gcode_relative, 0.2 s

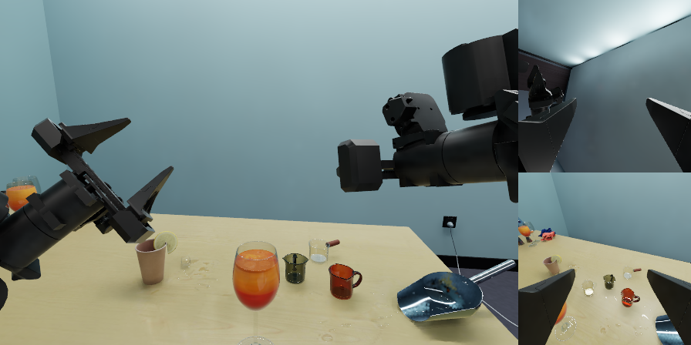R 258 -180 327, 86 41 -29, 42 -91 -4, 86. L 184 135 368, 49 -67 57, 13 70 71, 86. Camera -176 -57 413, 97 10 -20, 10 -100 0

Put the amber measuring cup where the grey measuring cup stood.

T1 G91 G1 X25.4 Y4.3 Z-22.6 A1.0 B8.1 C-4.7 S85.7
T2 G91 G1 X0.0 Y0.0 Z0.0 A0.0 B0.0 C0.0 S86.0
